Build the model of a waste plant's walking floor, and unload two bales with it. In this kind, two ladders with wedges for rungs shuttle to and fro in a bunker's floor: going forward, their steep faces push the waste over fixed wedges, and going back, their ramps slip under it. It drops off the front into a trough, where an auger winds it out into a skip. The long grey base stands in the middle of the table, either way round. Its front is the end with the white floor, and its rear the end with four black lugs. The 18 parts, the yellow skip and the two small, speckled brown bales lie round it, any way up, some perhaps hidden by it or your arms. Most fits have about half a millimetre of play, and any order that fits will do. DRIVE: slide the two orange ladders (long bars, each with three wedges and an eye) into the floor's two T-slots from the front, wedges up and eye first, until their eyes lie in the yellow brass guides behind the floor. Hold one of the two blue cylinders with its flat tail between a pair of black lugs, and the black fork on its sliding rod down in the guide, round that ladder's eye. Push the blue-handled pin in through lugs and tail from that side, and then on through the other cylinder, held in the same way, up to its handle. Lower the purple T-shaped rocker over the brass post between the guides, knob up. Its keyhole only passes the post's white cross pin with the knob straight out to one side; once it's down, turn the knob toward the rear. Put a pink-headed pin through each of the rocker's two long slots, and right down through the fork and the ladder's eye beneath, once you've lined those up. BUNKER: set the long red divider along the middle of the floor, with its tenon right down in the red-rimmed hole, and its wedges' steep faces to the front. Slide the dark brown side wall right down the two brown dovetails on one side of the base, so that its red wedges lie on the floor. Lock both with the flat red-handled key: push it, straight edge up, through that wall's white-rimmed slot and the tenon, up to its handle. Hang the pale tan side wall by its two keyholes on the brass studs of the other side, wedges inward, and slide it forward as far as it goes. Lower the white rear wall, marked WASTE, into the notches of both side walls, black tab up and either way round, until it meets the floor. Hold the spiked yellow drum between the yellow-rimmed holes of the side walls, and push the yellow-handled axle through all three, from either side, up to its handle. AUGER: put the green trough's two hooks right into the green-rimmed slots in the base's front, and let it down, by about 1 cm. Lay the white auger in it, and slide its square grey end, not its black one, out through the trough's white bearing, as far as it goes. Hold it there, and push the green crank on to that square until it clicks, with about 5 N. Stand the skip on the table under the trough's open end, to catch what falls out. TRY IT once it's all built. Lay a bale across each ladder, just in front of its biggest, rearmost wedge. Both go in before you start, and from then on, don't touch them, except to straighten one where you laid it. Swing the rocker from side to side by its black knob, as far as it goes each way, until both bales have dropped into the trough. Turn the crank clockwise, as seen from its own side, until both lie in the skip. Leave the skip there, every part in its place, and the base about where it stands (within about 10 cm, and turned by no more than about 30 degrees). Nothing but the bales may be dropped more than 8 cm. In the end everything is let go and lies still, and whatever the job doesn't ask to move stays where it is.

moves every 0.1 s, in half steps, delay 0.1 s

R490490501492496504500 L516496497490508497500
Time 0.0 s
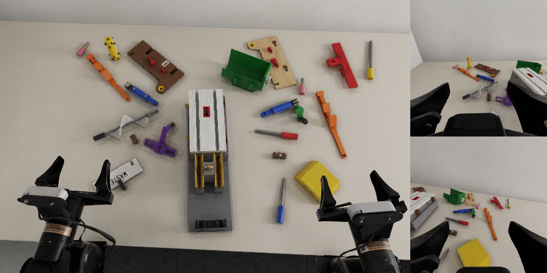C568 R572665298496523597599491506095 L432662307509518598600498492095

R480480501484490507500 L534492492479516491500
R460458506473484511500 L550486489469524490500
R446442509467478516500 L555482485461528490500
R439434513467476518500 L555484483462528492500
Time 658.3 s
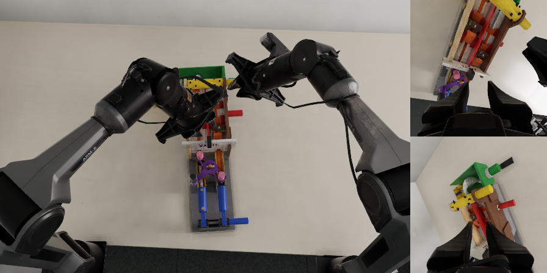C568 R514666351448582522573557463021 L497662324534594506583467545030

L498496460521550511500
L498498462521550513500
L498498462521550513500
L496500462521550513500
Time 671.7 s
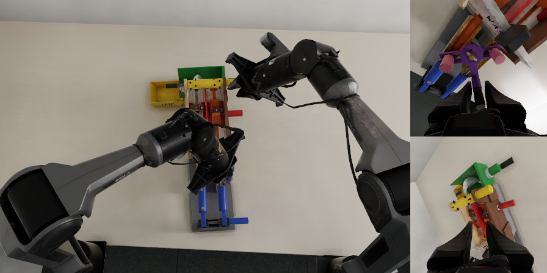C568 R514666351448582522573557463021 L508682304528596492568486572021

L494490456501532512500
L494490454501534512500
L494488454501534512500
L492488454501534512500
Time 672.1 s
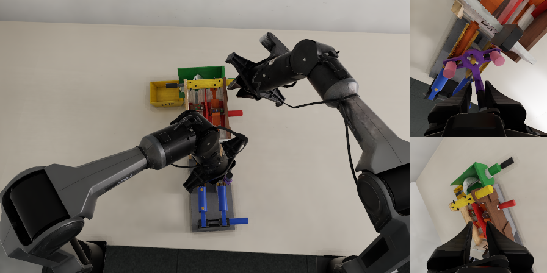C568 R514666351448582522573557463021 L506683304522597494577486562021

L491488452499534512500
L496488454496526508500
L500486456492518504500
L504486456490512503500
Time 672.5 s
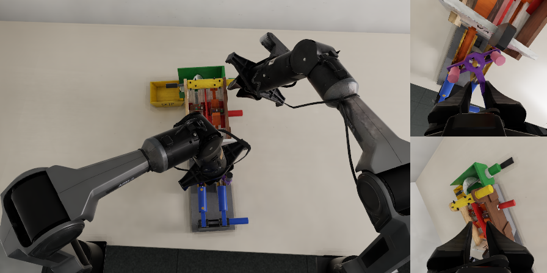C568 R514666351448582522573557463021 L504683304517599496585488552021

L504486456490510503500
L504486456490510503500
L504486456490510503500
L504488460490508503500
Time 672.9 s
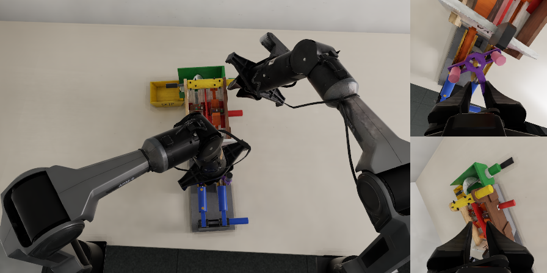C568 R514666351448582522573557463021 L504683303516599496585488551021

L506488464492508500500
L508490466494506498500
L515492473496504496500
L504496500
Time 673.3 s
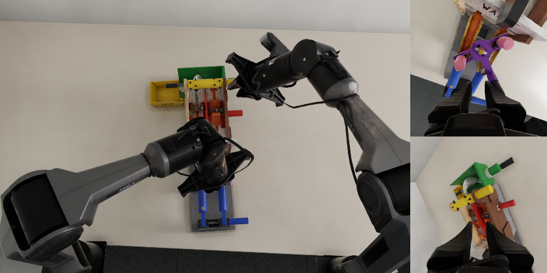C568 R514666351448582522573557463021 L505682297514599491588492547021

L495498516
L495500518
L497500514
L497500510
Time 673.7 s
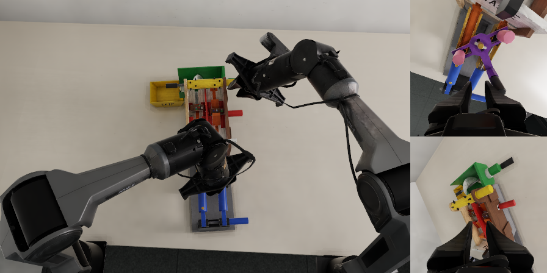C568 R514666351448582522573557463021 L505681296515598490588492547021

L498500506
L500500504
hold
hold
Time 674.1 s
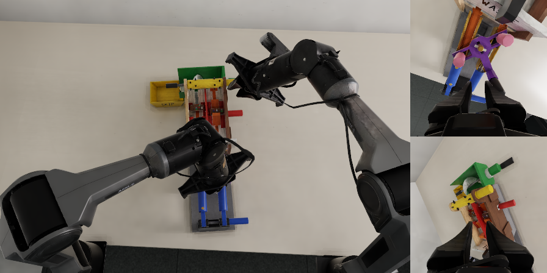C568 R514666351448582522573557463021 L505681297515599491588492547021

hold
hold
hold
L505494486492494498510
L509488474486486495510
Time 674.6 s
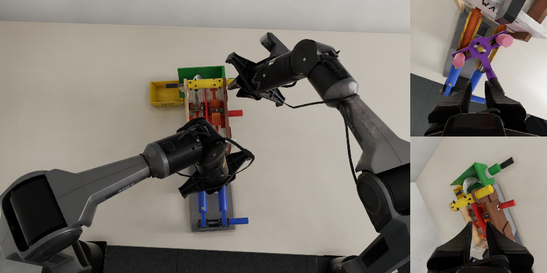C568 R514666351448582522573557463021 L505681297515598491587491548023

L514478461480478493506
L520470453476474491500
L528452460475472487500
L534436468477472483500
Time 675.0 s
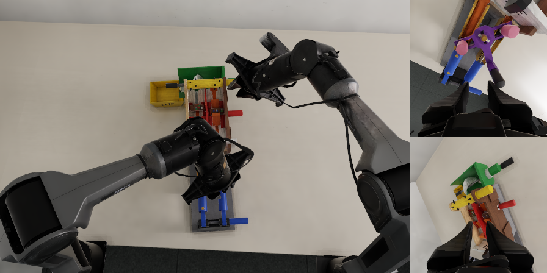C568 R514666351448582522573557463021 L507678294521597486580492559030

L522438505493484484500
L506448540509496489500
L495462554518504493500
L481476563518504499500
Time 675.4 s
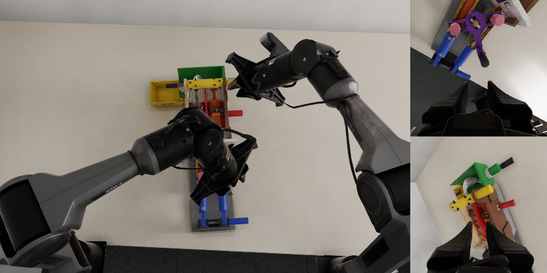C568 R514666351448582522573557463021 L512668296531594487573485567030

L475486559516504501500
L473492554514502503500
L476494543510504503500
L483496527506504504500
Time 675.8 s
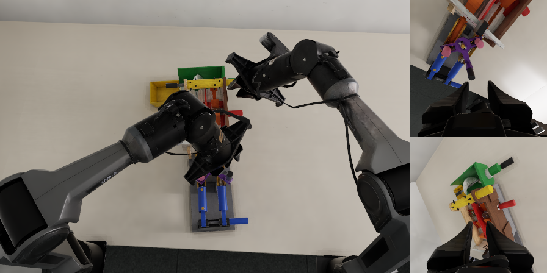C568 R514666351448582522573557463021 L509666306532595496573479565030

L488504505492494502500
L489512487478482501500
L493516476476482501500
L497520472476486501500
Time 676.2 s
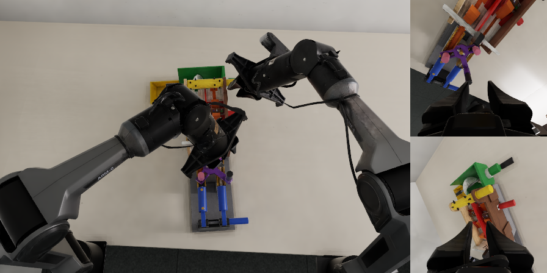C568 R514666351448582522573557463021 L507665309533594496569479569030

L496524470480492503500
L497524472480494503500
L497524472482494505500
L497522474482494505500
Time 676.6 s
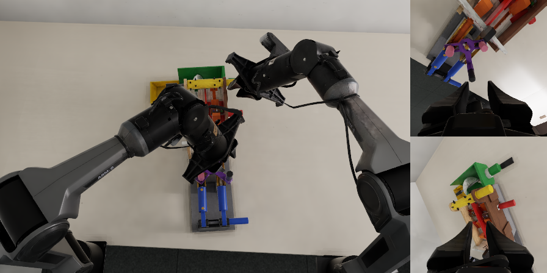C568 R514666351448582522573557463021 L508666306534594491565483574030

L497520480486496505500
L495518484488498505500
L495518486490500505500
L495518486492500504500
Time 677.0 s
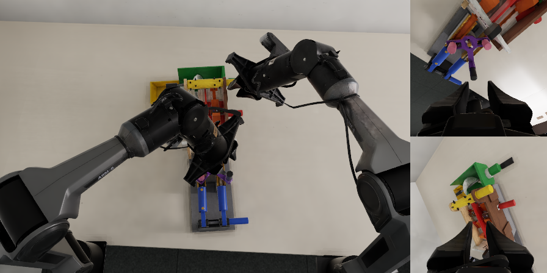C568 R514666351448582522573557463021 L508667305534593489563485576030

L495518486492500504500
L495514488492500504500
L498508494494500504500
L498504496
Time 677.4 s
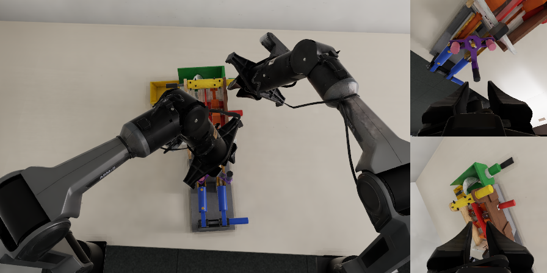C568 R514666351448582522573557463021 L507668303533594487563489577030

hold
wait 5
L510518497
L516532495500498498500
L516536495
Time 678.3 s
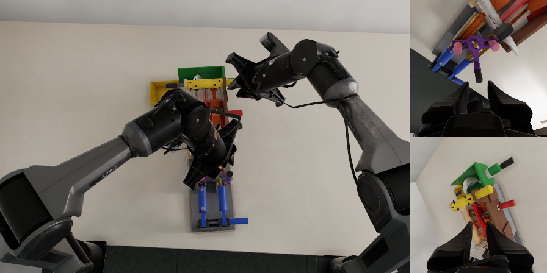C568 R514666351448582522573557463021 L507670303531594485563491577030

L516538495
L516534495
L516532495
L512522495
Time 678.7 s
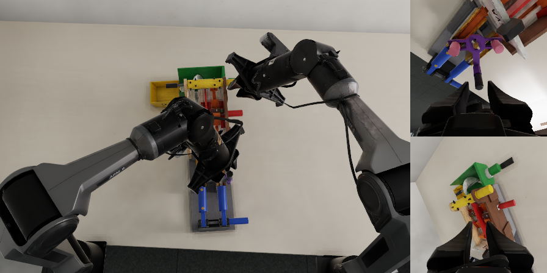C568 R514666351448582522573557463021 L509675302532594485562492578030

L510520495
L508518496
L510522495
L510524495
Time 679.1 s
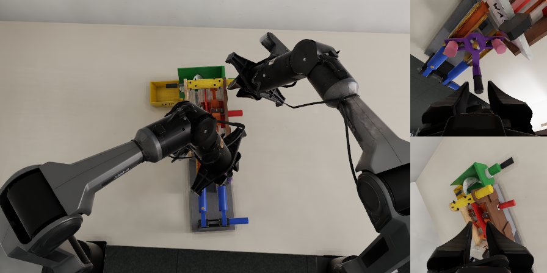C568 R514666351448582522573557463021 L510678302532594485562491578030

L510524495
L508518496
L506512498
L504508498
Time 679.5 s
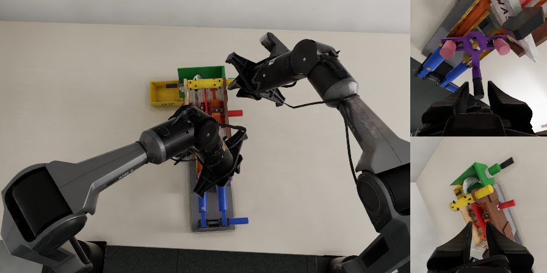C568 R514666351448582522573557463021 L511680301532594485562492578030

L502506498
L502506498
L502506498
L502504498
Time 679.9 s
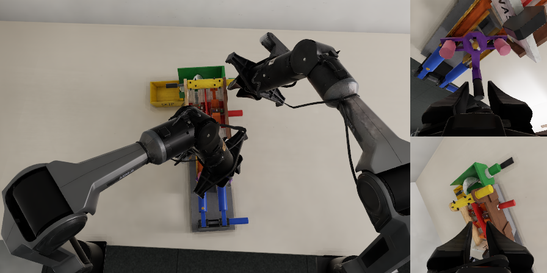C568 R514666351448582522573557463021 L511681301532594485562492578030

hold
hold
L496500494500500498490
L493500486500500498490
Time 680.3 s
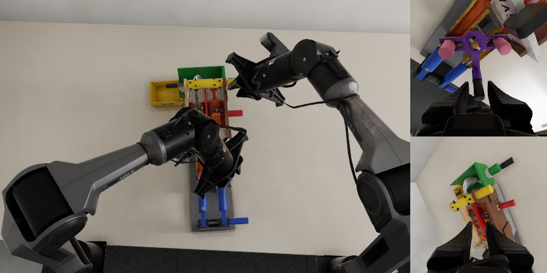C568 R514666351448582522573557463021 L511681301532594485562491578028

L489498485504508502494
L489492489508516506500
L487490491510522507500
L483490491511524511500
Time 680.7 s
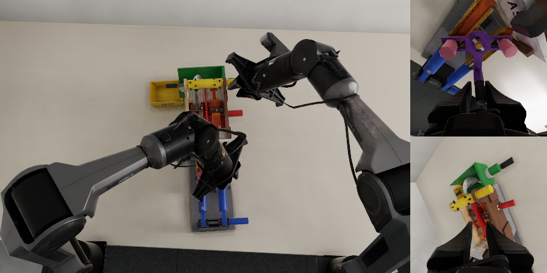C568 R514666351448582522573557463021 L511683300531594486565490576021

L481490489511526511500
L479490487509528514500
L477490485509528514500
L475490483507528514500
